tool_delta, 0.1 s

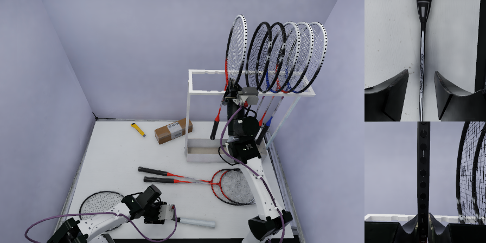R 185 498 581, -2 -56 83, 100 1 3, 6. L -93 1082 280, 55 83 3, -9 10 -99, 39. Camera 1129, 1 78 62, 100 -2 0

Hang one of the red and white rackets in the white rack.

R496506498498498498494 L505499514494497500499
